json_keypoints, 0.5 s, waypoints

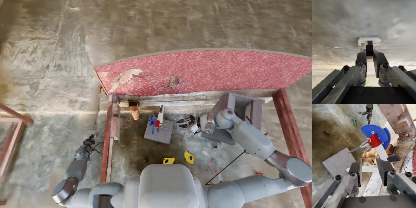R 395 -117 466, 13 75 -65, 59 47 66, 28. L 438 559 26, 70 5 -71, -8 100 -1, 11. Camera 53 30 1549, 40 -1 -91, -1 -100 0
{"right": {"points": [379.6, -206.7, 543.9, 380.9, -127.9, 450.2, 409.5, -105.5, 481.9]}, "left": {"points": [353.8, 552.6, 110.5, 437.1, 574.7, 25.5, 439.7, 543.4, 25.7]}}

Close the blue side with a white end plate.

{"right": {"points": [379.6, -206.7, 543.9, 380.7, -128.2, 449.9, 409.9, -105.2, 482.3]}, "left": {"points": [350.3, 554.0, 126.8, 433.8, 570.9, 41.7, 435.5, 551.0, 41.8]}}
